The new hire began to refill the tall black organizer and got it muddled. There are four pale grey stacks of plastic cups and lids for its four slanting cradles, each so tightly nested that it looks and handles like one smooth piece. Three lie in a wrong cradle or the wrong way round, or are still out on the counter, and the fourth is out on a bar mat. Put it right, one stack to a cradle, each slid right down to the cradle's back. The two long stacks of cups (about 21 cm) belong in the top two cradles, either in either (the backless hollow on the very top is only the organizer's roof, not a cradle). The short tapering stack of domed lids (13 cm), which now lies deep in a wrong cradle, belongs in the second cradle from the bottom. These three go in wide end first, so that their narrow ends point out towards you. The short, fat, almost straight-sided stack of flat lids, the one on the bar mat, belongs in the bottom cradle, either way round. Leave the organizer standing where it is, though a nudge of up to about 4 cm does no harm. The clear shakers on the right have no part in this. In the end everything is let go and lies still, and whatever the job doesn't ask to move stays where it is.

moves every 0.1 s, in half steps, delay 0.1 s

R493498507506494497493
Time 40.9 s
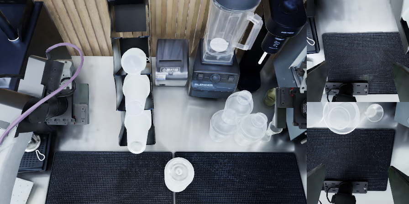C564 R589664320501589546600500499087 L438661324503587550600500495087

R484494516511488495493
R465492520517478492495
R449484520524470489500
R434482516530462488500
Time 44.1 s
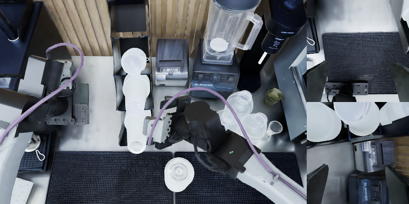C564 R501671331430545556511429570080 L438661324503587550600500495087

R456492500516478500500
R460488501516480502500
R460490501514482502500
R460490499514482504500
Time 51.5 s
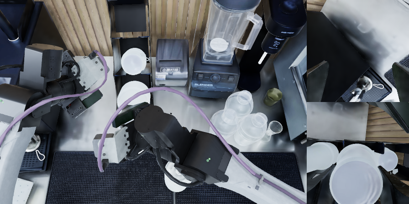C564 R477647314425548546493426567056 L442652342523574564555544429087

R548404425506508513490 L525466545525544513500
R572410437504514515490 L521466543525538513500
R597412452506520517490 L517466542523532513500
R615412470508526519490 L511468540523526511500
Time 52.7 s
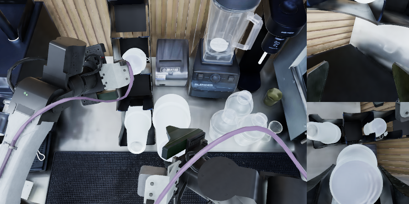C564 R503628293428541557510426566056 L457649351532566568521565427087

R588464489508514513490 L569506527515506512500
R576472491507514511490 L565508524515506510500
R559482497505512507490 L548500522513504508500
R546488500505510505490 L537502525513502508500
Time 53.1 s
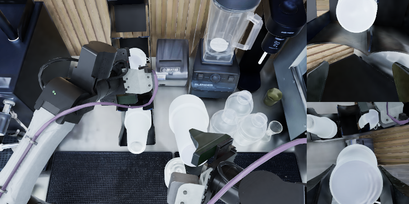C564 R512624290428536560517426565056 L469651352533566568512568428087

R542488501505510505490 L533508528511502507500
R540486501505508505490 L533510528511502507500
R540486501505508505490 L531510526509504507500
R540484503505508507490 L525510523509502507500
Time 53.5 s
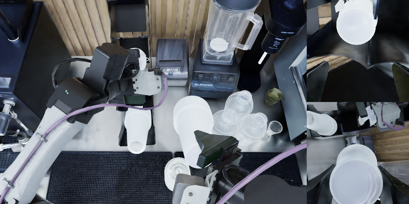C564 R514624290429537561517426565056 L474653354532565569508571430087

R538484501505506507490 L521508523507502505500
R538482501507506507490 L522508521507502505500
R538482501507506507490 L522508521507502505500
R536484502507506507490 L524510519507502505500
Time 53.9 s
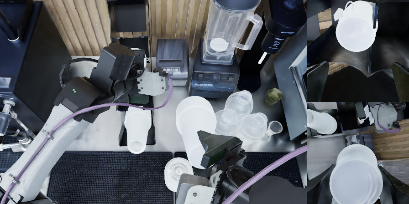C564 R516624289430536561518426565056 L476654355532565569506572431087

R534486502505506505490 L520508519507502505500
R530488504505506505490 L514506516506502503500
R528488503505506505490 L510504515
R528486503505506505490 L508502513
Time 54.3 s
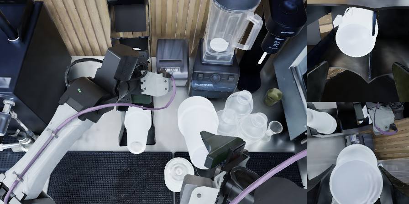C564 R517623289429536561518426565056 L478655356532564570504573431087

R528486503505506505490 L508504513
R524488503505506505490 L509504511
R516492502504504502490 L507504509
R506498503 L505502507
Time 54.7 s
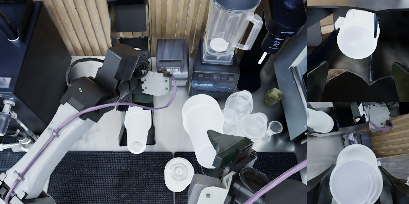C564 R520622289430533563522425563056 L479655357532564570503573432087

R496502503 L504500502
R494502501
R494500501
R494500501
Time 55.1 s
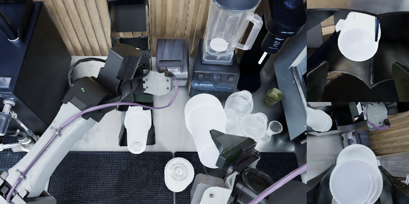C564 R521622289431533564522425562056 L479656358532563571503574433087

R496500501
R496500501
R496498501
R494500501
R494498501
R496498500
hold
R498496498
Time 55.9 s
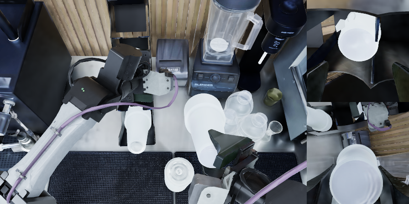C564 R520622289431533564521425562056 L479656358532563571503574433087

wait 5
L500502504
L501506510
L502508514502500500500
L504510519
L505510523502502500500
L503506523
L503506521
L503506521
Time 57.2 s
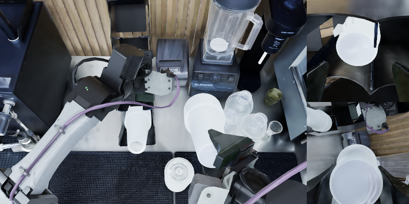C564 R520622290431533564522425562056 L480657359531563571501574433087

L503508523
L501512526
L499516526
L499512524
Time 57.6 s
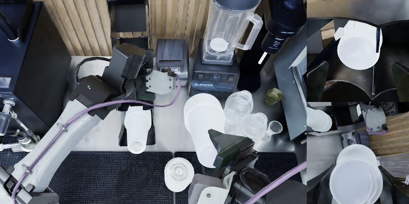C564 R520622290431533564522425562056 L481658361531563571501575434087

L499512522
L501510524
L499512524
L499514526
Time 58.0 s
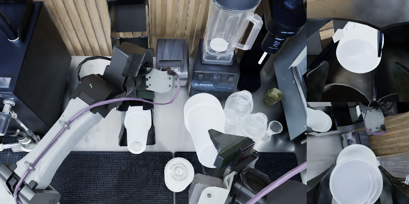C564 R520622289431533564522425562056 L481660363530563572501575434087

L501516526
L503512523
L503512521
L501514520
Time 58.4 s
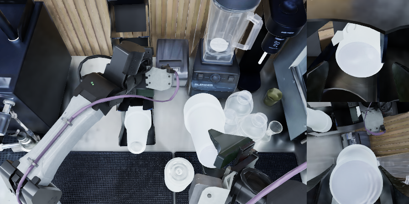C564 R520622289431533564522425562056 L480662366530563572501575434087

L501516522
L499518522
L501518522
L501514520
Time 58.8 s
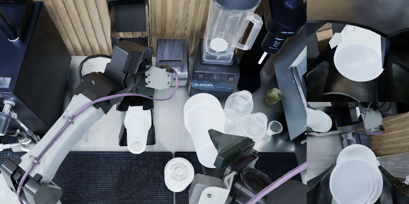C564 R520622289431533564522425562056 L480663367530563572501575434087

L501514520499502496500
L501514522
L501518522
L499514520
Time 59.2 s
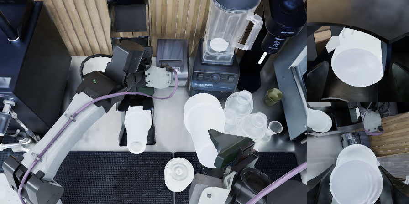C564 R520622289431533564522425562056 L480665369529563572501575434087

L500508514
L502504512
L503504510
L503504510
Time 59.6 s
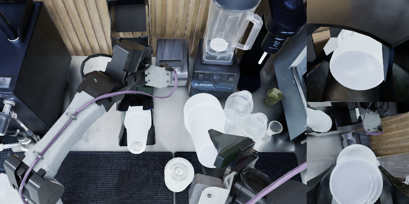C564 R520622289431533564522425562056 L479666370529563572502575434087

L503504510
L503504508
L503502504
L504498502
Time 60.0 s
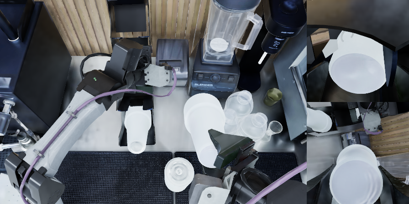C564 R520622289431533564522425562056 L479667371530563571502574433087

L502496500
hold
L498496500
hold
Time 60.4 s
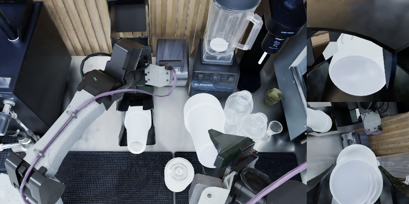C564 R520622289431533564522425562056 L480667371532563571502574433087

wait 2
L498498500500500502460
L498496500500500502460
L498498500500500502460
L498496500500498500460
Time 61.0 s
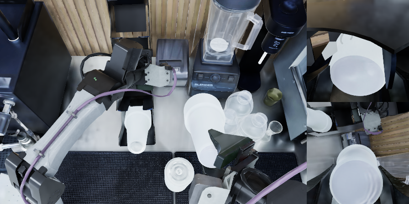C564 R520622289431533564522425562056 L480667371532563571502574433067

L498496500500498500460
L498496500500498500460
L498496500
L498496500
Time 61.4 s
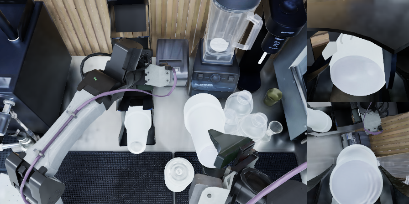C564 R520622289431533564522425562056 L480667371532563571502574433067

L494488483496498503490
L488480466493496505490
L488460452493494505490
L487448442496494503490
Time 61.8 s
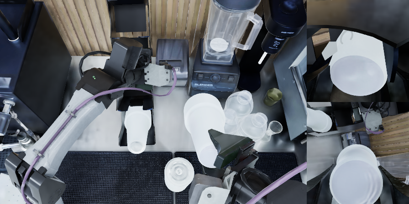C564 R520622289431533564522425562056 L479665370531565570501573432067

L488436438498490500490
L490428436501488494490
L488422438504480486490
L485420442509476479490
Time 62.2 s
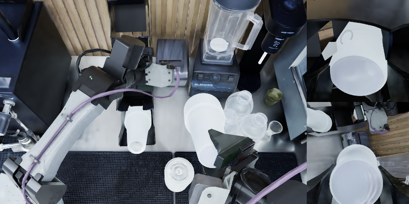C564 R520622289431533564522425562056 L480659365530566569502572430067

L483416443511472473490
L485410442514472469490
L487408442516472468490
L487410442518472466490
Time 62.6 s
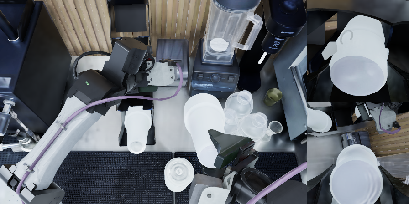C564 R520622289431533564522425562056 L481652359529562573516572433067

L483416441518472466490
L481420443518472468490
L481430445518472468490
L480438447516470468490
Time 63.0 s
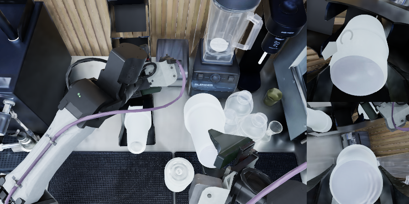C564 R520622289431533564522425562056 L481643352529554579531573439067

L482444449516470468490
L482442453516470466490
L480442451516472466490
L480442451517472464490
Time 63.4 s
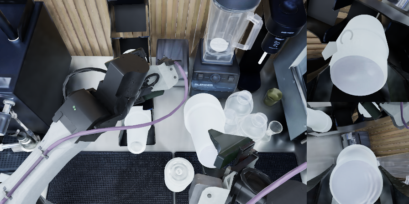C564 R520622289431533564522425562056 L481639346525549584544571445067

L480446449517470464490
L480450447515468462490
L479460441514464455490
L476466434510458451490
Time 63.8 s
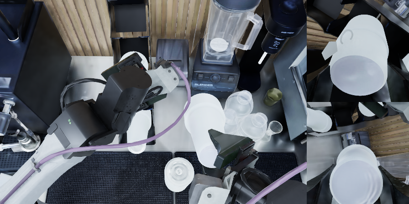C564 R520622289431533564522425562056 L482635339522543588558567453067

L473478430509456445490
L471486428507454442490
L467504429505454444490
L466512433505454446490
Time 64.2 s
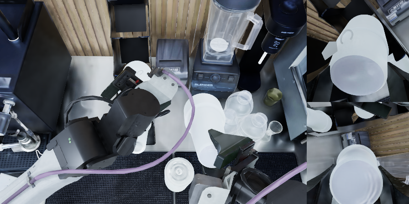C564 R520622289431533564522425562056 L484634329518537591577552464067

L467526439503454448490
L467532445502454450490
L469536456502458454490
L470536464503462458490
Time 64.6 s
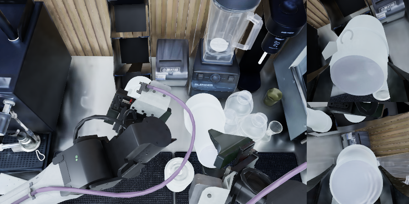C564 R520622289431533564522425562056 L485639320511535593592532477067

L470532480502470466490
L471526490504476470490
L468510496505482478490
L467500504506484485490
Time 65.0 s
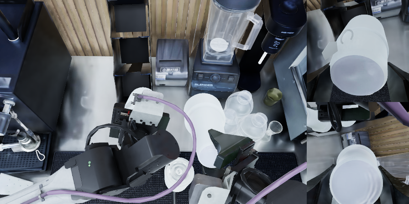C564 R520622289431533564522425562056 L486647317506537593597519486067

L470492510508488487490
L470494514507490491490
L472496515507490491490
L478494513505494493490
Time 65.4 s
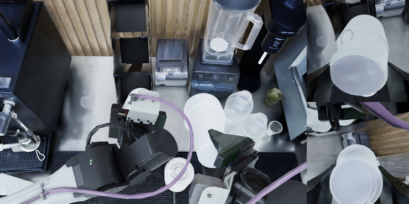C564 R520622289431533564522425562056 L484650319503537593598517490067

L481494510505496493490
L481496510503498494490
L481496506505498495490
L482492502505498495490
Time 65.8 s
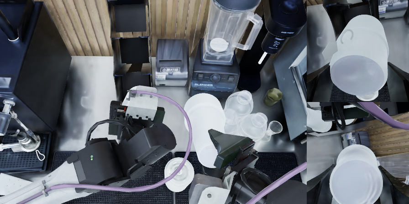C564 R520622289431533564522425562056 L484651322502538593598516491067

L484488498505498495490
L484486496505498495490
L482486496505498495490
L482484496505498495490
L484486496505498495490
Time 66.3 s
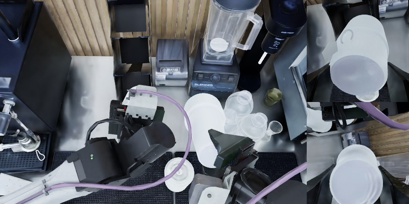C564 R520622289431533564522425562056 L483651322502538593598516491067

L488490499
L494498501
L498502504
hold
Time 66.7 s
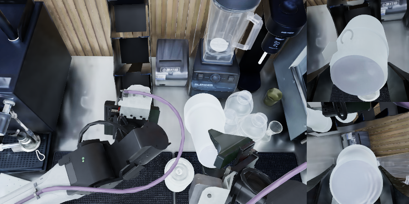C564 R520622289431533564522425562056 L482649321503536593599513492067

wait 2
L493504505501494506490
L489508511503490510490
L488510515502488512490
L490516517500486514490
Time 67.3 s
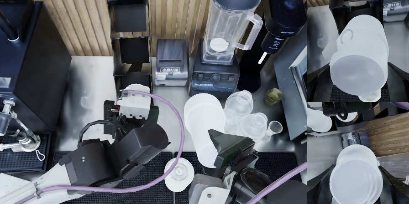C564 R520622289431533564522425562056 L481649322501535594599514494067

L502520518498490514490
L512520520497494512490
L512524530495498505490
L513528540494502501490
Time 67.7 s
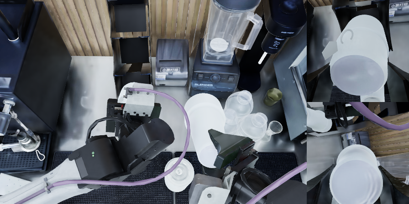C564 R520622289431533564522425562056 L481652325495535593598519498067

L512536548490504499490
L520554549486508500490
L524560547482510502490
L528564548482510502490
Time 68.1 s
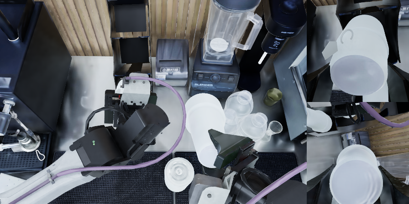C564 R520622289431533564522425562056 L478655332492537593598518501067

L528564548482510502490
L524564547482510500490
L522564547482510500490
L520562549482508500490
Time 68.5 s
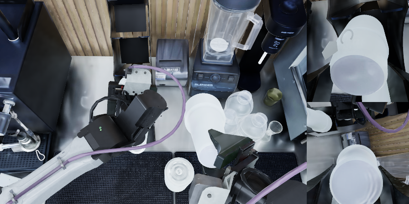C564 R520622289431533564522425562056 L478662340491543590598519500067

L523562545484508500490
L524558537486508500490
L524550531488508499490
L524538519490508497490
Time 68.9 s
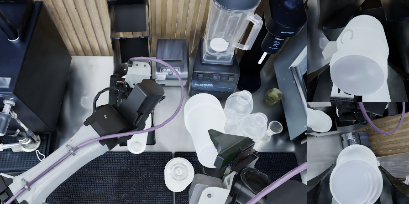C564 R520622289431533564522425562056 L477668347490548587598521500067

L522536519490508497490
L520536517490508499490
L520540517490506499490
L520542517490506499490
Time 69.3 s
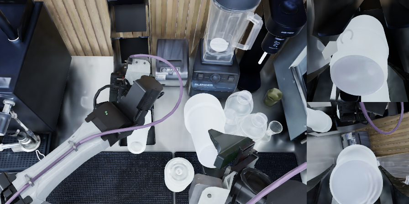C564 R520622289431533564522425562056 L477670349491549587598520499067

L520540517490506499490
L520538517490506499490
L520536515490506499490
L521530511490508499490
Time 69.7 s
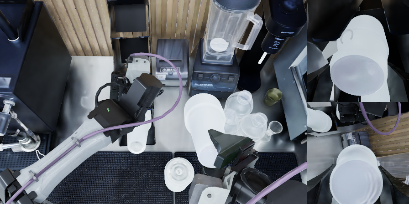C564 R520622289431533564522425562056 L476673351490551586598520500067

L519524506492508499490
L519520506494508497490
L522520505494506497490
L520520504494506497490
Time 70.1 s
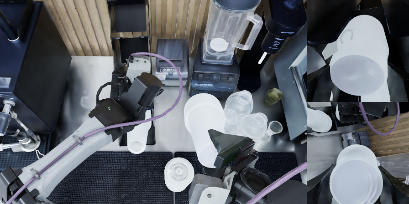C564 R520622289431533564522425562056 L477674352491552585598520499067

L518518504494504499490
L512512501
L508500501
L504492500
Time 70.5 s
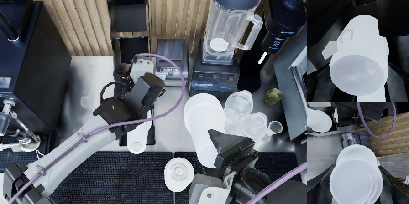C564 R520622289431533564522425562056 L479678352492554584598521496067

L502490500
L502490500
L502492500
L500494500
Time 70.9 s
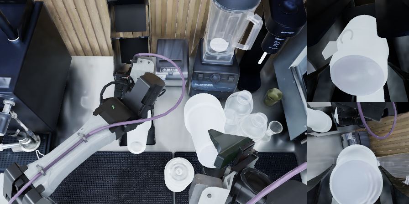C564 R520622289431533564522425562056 L479677352493554584598520496067

hold
hold
hold
L498500498500500500514
L498500498500500500510
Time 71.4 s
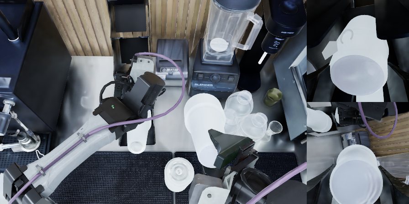C564 R520622289431533564522425562056 L479677353493554584598520496067

L498500498500500500509
hold
hold
hold
